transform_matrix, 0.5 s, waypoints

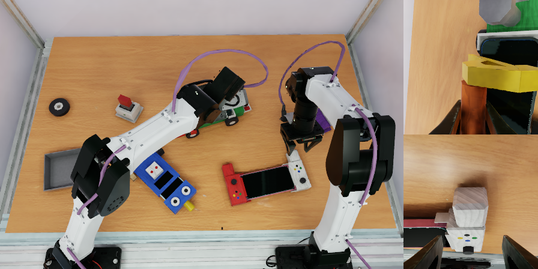R 298 -294 60, -41 -8 -91, 20 -98 0, 51. L 434 -39 129, 61 -7 -79, -77 -26 -58, 19. Camera 0 -3 863, 40 -1 -92, -1 -100 1
right matrix: 0.890 0.197 -0.411 0.298 0.180 -0.980 -0.081 -0.294 -0.419 -0.002 -0.908 0.060; gripper: 0.051
left matrix: 0.167 -0.772 0.613 0.434 -0.963 -0.262 -0.067 -0.039 0.213 -0.579 -0.787 0.129; gripper: 0.019

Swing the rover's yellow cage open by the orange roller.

right matrix: 0.891 0.196 -0.410 0.299 0.179 -0.981 -0.081 -0.294 -0.418 -0.001 -0.909 0.060; gripper: 0.050
left matrix: 0.168 -0.780 0.603 0.490 -0.962 -0.262 -0.072 -0.020 0.214 -0.568 -0.795 0.151; gripper: 0.003
